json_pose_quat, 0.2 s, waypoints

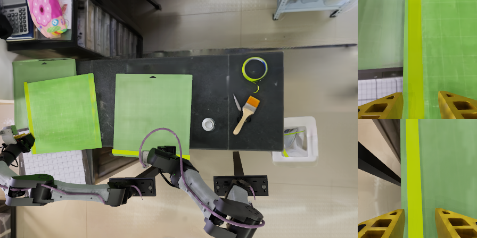R 139 84 44, 8 58 -81, 99 -13 0, 29. L 253 704 46, 57 3 -82, 9 -100 2, 33. Camera 289 -211 1055, -1 20 -98, -6 -98 -20
{"right": {"position": [0.139, 0.084, 0.044], "rotation": [0.201, -0.716, -0.628, -0.230], "gripper": 0.029}, "left": {"position": [0.253, 0.704, 0.046], "rotation": [0.003, -0.953, -0.045, -0.301], "gripper": 0.033}}

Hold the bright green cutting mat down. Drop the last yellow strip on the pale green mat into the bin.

{"right": {"position": [0.137, 0.094, 0.051], "rotation": [0.226, -0.701, -0.630, -0.247]}, "left": {"gripper": 0.032}}
